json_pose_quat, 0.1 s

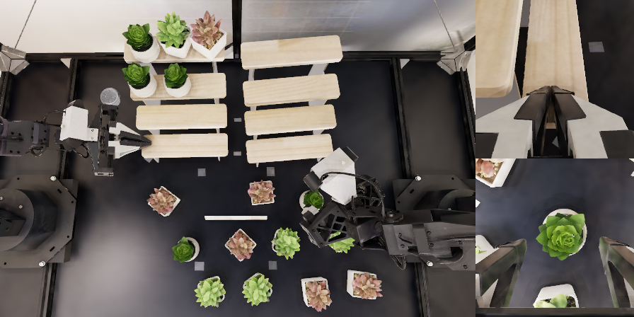R 42 -174 108, 28 22 -94, 59 -81 -1, 57. L 171 205 65, 3 -92 -38, -100 -3 -1, 0. Camera -4 -4 713, 21 0 -98, 0 -100 0
{"right": {"position": [0.042, -0.174, 0.108], "rotation": [0.062, -0.936, -0.303, -0.167], "gripper": 0.057}, "left": {"position": [0.171, 0.205, 0.065], "rotation": [0.385, 0.594, -0.582, 0.400], "gripper": 0.000}}

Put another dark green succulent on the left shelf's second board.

{"right": {"position": [0.040, -0.178, 0.101], "rotation": [0.052, -0.936, -0.307, -0.164], "gripper": 0.058}, "left": {"position": [0.166, 0.208, 0.057], "rotation": [0.383, 0.604, -0.583, 0.385]}}
